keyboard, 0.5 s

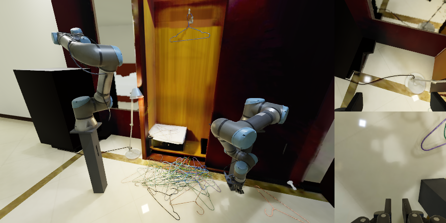R 556 946 769, 17 96 23, -8 -22 97, 18. L -701 67 1307, -2 87 49, 100 0 3, 88. Camera 1149, 0 35 94, 100 -1 0

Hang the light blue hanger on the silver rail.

R> a127 r27 w66 k7 q12 l2 x1
